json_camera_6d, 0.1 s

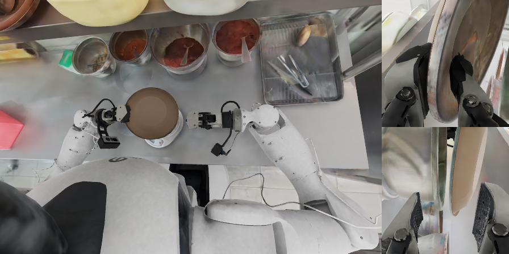R -4 -17 560, -98 6 19, -20 -16 -97, 47. L -208 -45 549, 88 -5 -47, 47 12 87, 11. Camera 696, -15 -17 -97
{"right": {"position": [-0.004, -0.017, 0.560], "rotation": [0.022, 0.985, -0.170, -0.195, -0.163, -0.967], "gripper": 0.047}, "left": {"position": [-0.208, -0.045, 0.549], "rotation": [-0.007, 0.992, -0.129, 0.472, 0.117, 0.874], "gripper": 0.011}}

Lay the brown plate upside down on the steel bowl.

{"right": {"position": [-0.026, -0.038, 0.579], "rotation": [-0.020, 0.986, -0.163, -0.152, -0.164, -0.975], "gripper": 0.046}, "left": {"position": [-0.207, -0.043, 0.557], "rotation": [-0.007, 0.993, -0.122, 0.471, 0.111, 0.875], "gripper": 0.000}}
